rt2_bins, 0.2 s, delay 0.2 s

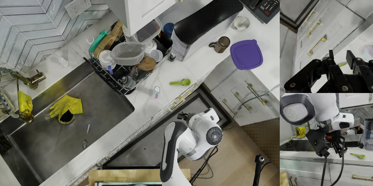R 425 -234 356, 36 11 -93, 17 97 18, 32. Camera 256 -7 1642, 21 0 -98, 0 -100 0

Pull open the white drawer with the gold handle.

0 134 122 115 135 122 120 163
